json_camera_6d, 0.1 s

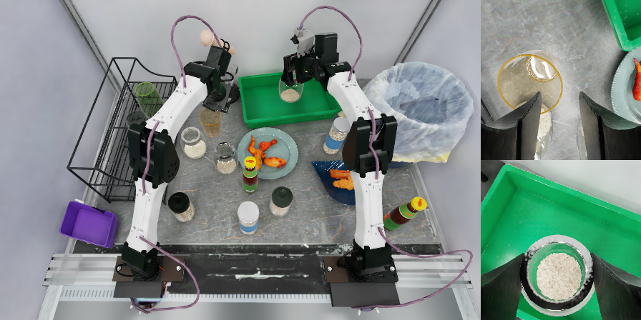R 181 -308 966, -46 -38 80, 85 -44 28, 66. L -71 -176 935, 14 1 99, 94 32 -14, 37. Camera 860, -3 -50 -87
{"right": {"position": [0.181, -0.308, 0.966], "rotation": [-0.251, -0.813, -0.525, 0.850, -0.445, 0.281], "gripper": 0.066}, "left": {"position": [-0.071, -0.176, 0.935], "rotation": [0.321, -0.947, -0.035, 0.937, 0.322, -0.136], "gripper": 0.037}}

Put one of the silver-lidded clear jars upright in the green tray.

{"right": {"position": [0.175, -0.344, 0.952], "rotation": [-0.204, -0.726, -0.657, 0.869, -0.443, 0.220], "gripper": 0.026}, "left": {"position": [-0.071, -0.176, 0.935], "rotation": [0.322, -0.946, -0.036, 0.936, 0.324, -0.136], "gripper": 0.036}}
